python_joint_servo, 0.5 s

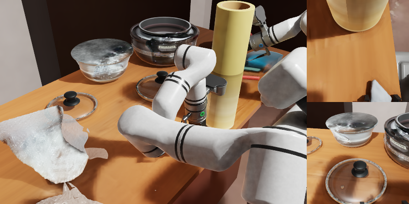R joints 15 84 -50 -120 -115 -93 182, 430 -315 160, 78 22 -58, 27 -96 0, 62. L joints -75 -101 108 92 107 105 -171, 279 -10 16, 0 -21 -98, -100 -1 0, 44. Camera -81 572 630, 57 -61 -55, -73 -68 0
right.servo_j([0.265, 1.470, -0.877, -2.090, -2.003, -1.630, 3.174])
right.gripper.move(0.062)
left.servo_j([-1.311, -1.756, 1.889, 1.609, 1.865, 1.836, -2.981])
left.gripper.move(0.044)

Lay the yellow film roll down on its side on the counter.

left.servo_j([-1.433, -1.661, 1.731, 1.646, 1.732, 1.947, -3.132])
left.gripper.move(0.045)
